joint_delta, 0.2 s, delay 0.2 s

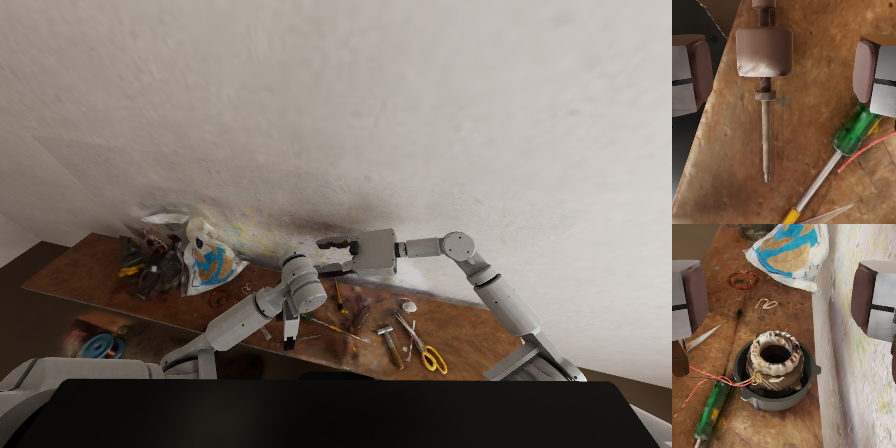R joints 122 -87 57 84 69 -61 129, 517 72 304, 17 91 -38, 98 -19 0, 101. L joints -100 -106 152 -95 1 124 -163, 334 181 91, -5 18 -98, 99 16 -3, 99. Torso joints 233. Base. Camera 62 1 960, 69 0 -73, 0 -100 0

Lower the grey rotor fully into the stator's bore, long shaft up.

R500500500500500500500499 L540472497504560506522502 B500500500
